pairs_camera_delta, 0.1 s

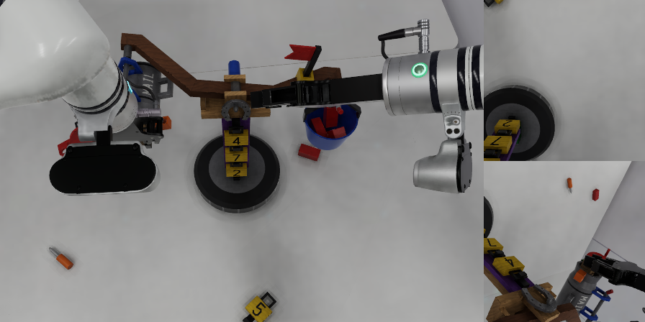R 32 -71 532, -84 2 54, -53 9 -84, 27. L -143 -29 635, -2 21 98, -100 4 -3, 23. Camera 799, 0 -46 -89

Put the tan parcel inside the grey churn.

R: position x=+0 y=+0 z=+0 rotation rx=+0.0 ry=+0.0 rz=+0.0 grip=-1 | L: position x=+0 y=+0 z=+0 grip=-9
